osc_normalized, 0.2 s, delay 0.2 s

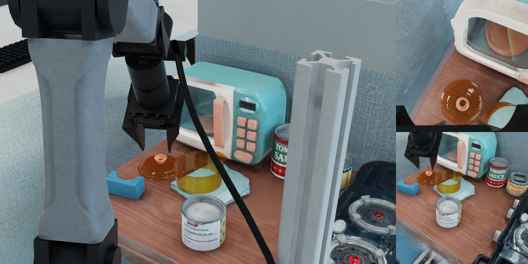R 350 185 66, 43 23 -87, 47 -88 -1, 46. Camera -224 -315 511, 71 51 -48, 58 -81 0

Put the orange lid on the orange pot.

[0.065, 0.029, -0.033, 0.004, -0.007, 0.000, -0.23]
